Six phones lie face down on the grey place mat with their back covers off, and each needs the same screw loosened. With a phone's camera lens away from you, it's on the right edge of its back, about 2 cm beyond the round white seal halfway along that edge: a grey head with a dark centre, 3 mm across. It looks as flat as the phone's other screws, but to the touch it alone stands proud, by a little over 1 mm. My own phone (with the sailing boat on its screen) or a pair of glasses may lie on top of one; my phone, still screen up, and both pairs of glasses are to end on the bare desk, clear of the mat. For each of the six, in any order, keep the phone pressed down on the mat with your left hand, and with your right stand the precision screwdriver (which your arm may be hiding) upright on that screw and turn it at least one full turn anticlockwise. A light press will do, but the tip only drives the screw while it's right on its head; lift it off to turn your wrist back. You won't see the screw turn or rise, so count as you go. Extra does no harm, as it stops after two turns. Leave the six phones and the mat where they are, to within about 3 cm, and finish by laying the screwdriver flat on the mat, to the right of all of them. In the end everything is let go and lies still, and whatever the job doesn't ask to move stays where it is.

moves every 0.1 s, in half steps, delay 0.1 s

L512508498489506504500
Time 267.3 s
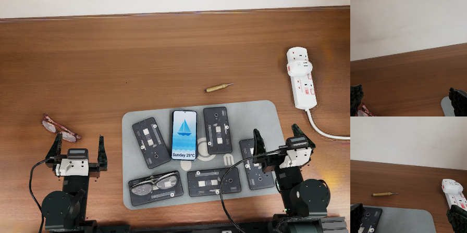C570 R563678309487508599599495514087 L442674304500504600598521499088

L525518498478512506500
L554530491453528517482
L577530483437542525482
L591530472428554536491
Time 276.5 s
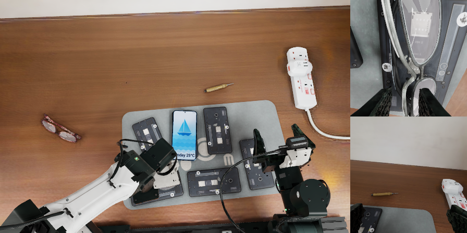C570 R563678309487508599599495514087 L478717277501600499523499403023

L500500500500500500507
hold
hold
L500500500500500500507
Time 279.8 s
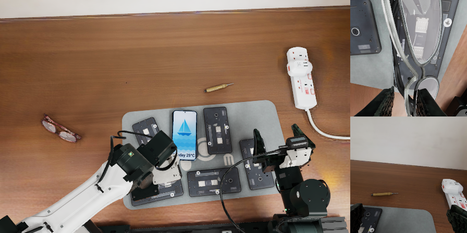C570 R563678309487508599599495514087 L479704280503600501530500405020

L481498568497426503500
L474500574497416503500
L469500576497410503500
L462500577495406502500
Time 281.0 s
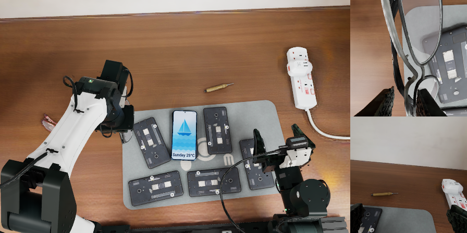C570 R563678309487508599599495514087 L457701319501600504599498513020

L409524554494406499500
L406526551494406499500
L411534540494412499500
L418540534494420499500
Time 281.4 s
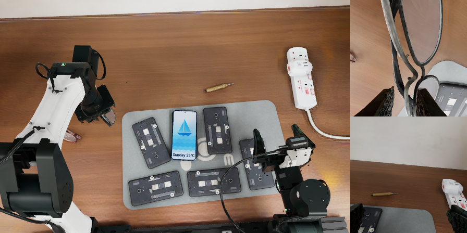C570 R563678309487508599599495514087 L442703329500600504581497558020

L440554522494440499500
L457564514494456499500
L478560506496476500500
L488554497496486500500
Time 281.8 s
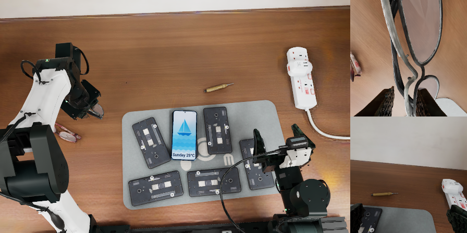C570 R563678309487508599599495514087 L434709333500600504564497577020

L494542489494494499500
L495540482489496500500
L495536482489496500500
L495534482489498500500
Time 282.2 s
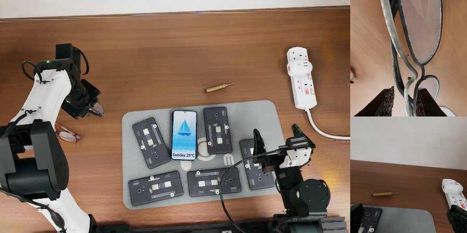C570 R563678309487508599599495514087 L434710333500600505562497578020

L495532482491498500500
L495530482491498500500
L496526485494498499500
L495516491
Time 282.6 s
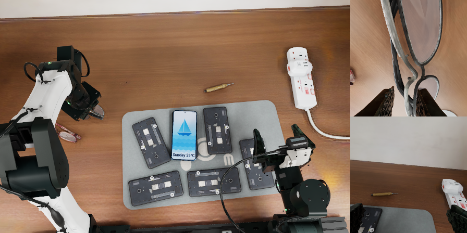C570 R563678309487508599599495514087 L434713332500600501562499579020

L497506497
hold
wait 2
L500504500
L500506500
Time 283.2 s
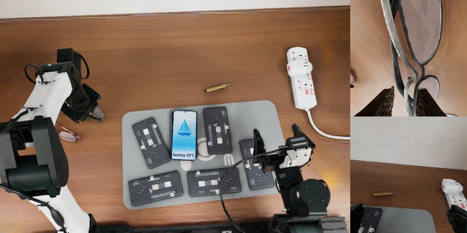C570 R563678309487508599599495514087 L433714331500600501561499579020

L500512500
L501518498
L501522498
L499522497
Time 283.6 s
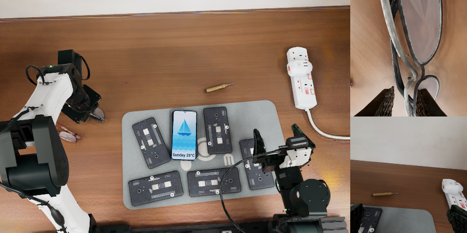C570 R563678309487508599599495514087 L433717331500600502561499579020

L501516498
L501512498
L501506498497500501540
L500502500497500501540
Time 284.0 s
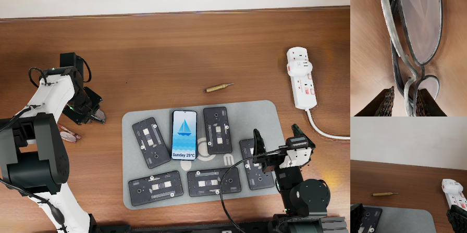C570 R563678309487508599599495514087 L433719331500600501561499579039

L500500500500500500530
L499498502500500500511
L499496502500500500505
hold
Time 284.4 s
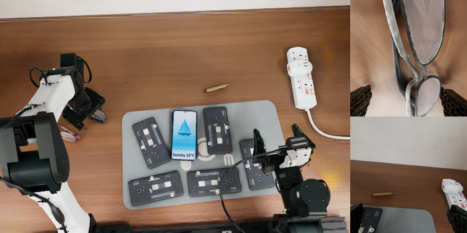C570 R563678309487508599599495514087 L433720331500600501561500579069

hold
L499496502
L501496503
L500496504
L500496504
L500496504
L500496504
L500498504
L498498504
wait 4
L500496500
L500492500
L500474500
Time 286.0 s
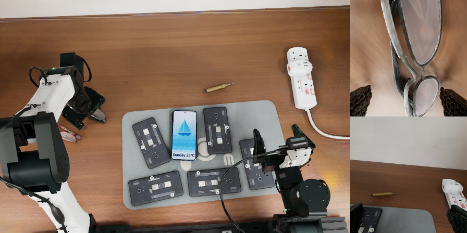C570 R563678309487508599599495514087 L433719332500600501561499579069

L500458500
L507436503502504501500
L516418509506506501500
L552416516508520501518
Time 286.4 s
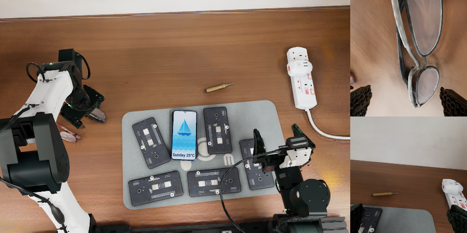C570 R563678309487508599599495514087 L433713330500600497561502579069

L584424521511532500518
L632446518509548500509
L653464510507558499500
L661470496505562498500
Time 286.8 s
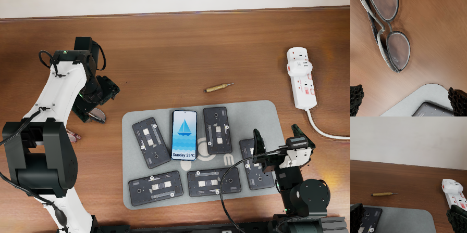C570 R563678309487508599599495514087 L451705334500600500576500565086

L661476487503562499500
L654484473501560498500
L650492467500560500500
L642498450496558500500
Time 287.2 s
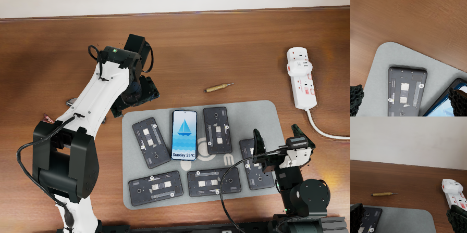C570 R563678309487508599599495514087 L477700331501600503593498537086

L638500442496558500500
L627502438497554501500
L619508436498552499500
L589524447497540501500
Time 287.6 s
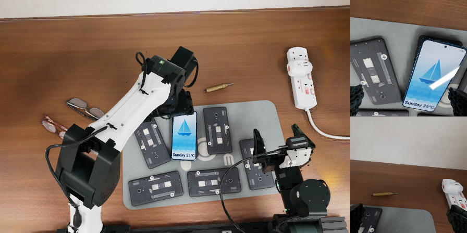C570 R563678309487508599599495514087 L499700322501600503600499509086

L561540459496530500500
L533544475496518500500
L514544482496512500500
L502536481494508504500
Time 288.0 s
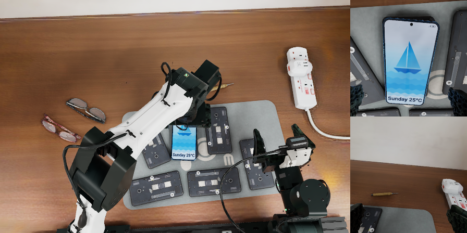C570 R563678309487508599599495514087 L507703319502600503600498498086

L502528481494508504500
L504522482495506502500
L504520482495506502500
L502520481495506502500
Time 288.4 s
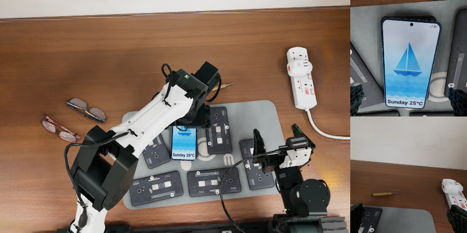C570 R563678309487508599599495514087 L507704319501600503600499498086

L502520481495506502500
L503516484495506502500
L504508491
L502504496
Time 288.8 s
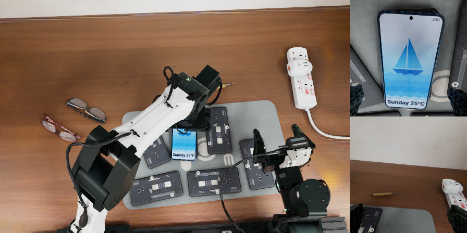C570 R563678309487508599599495514087 L507707317500600501600500496086

hold
hold
hold
L499508497
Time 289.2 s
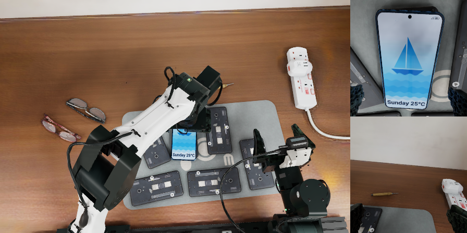C570 R563678309487508599599495514087 L507707317500600501600500495086

L499514497
L499528497
L499536497
L497536497
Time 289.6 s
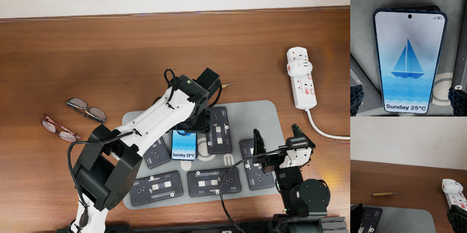C570 R563678309487508599599495514087 L507711317500600501600500495086

L497528497
L499514497
L500506500
hold
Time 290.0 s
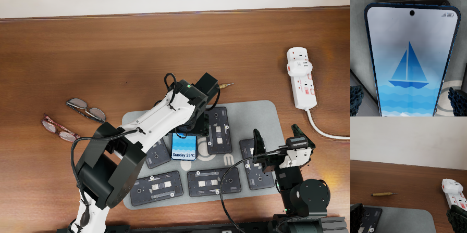C570 R563678309487508599599495514087 L506714316499600500600501495086

hold
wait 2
L500502500
L500506500
L499508497
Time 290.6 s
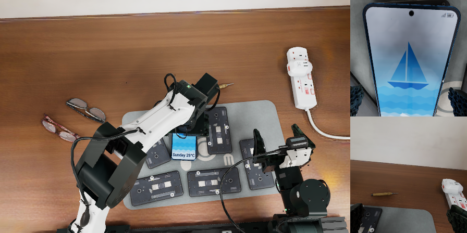C570 R563678309487508599599495514087 L506715316500600501600500495086

L498510499
L498510499
L500510500
L500512500
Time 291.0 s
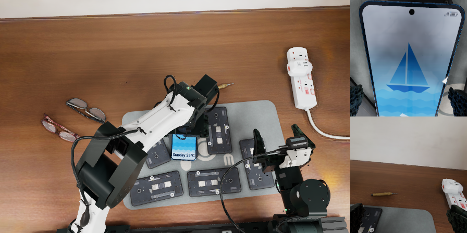C570 R563678309487508599599495514087 L506716316500600501600500495086

L500514500
L501514503
L502510501
L500504500
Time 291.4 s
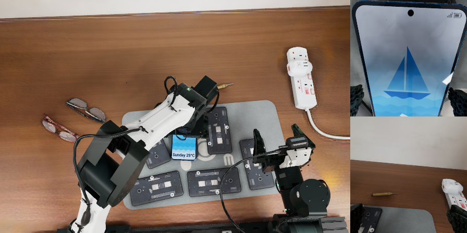C570 R563678309487508599599495514087 L506718316500600500600500495086

hold
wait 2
L502500501501500498495
L500500500501500498495
L500498500500500500492
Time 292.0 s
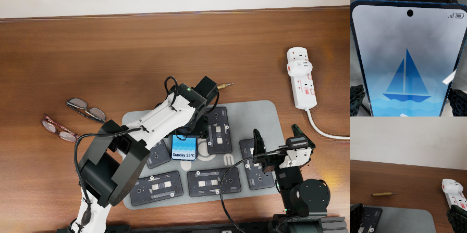C570 R563678309487508599599495514087 L506719316500600500600500495082

L499496502500500500492
L501496503500500500492
L498496504502500501492
L500496504502500501495
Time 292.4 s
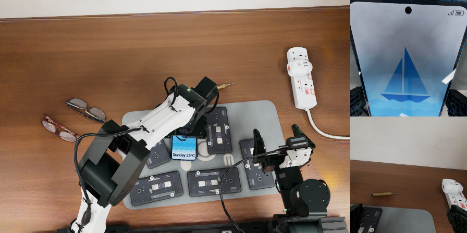C570 R563678309487508599599495514087 L507719316501600500600499495076

L498496504502500501495
L500496504502500501506
L500496504
L500496504
L502496505
L500496504
L500496504
L500496504
L500496504
L500496504
L502496505
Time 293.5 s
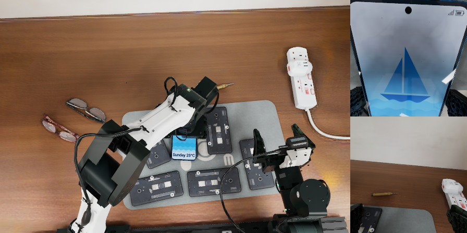C570 R563678309487508599599495514087 L507719316501600500600499495076

L501498503
hold
hold
hold
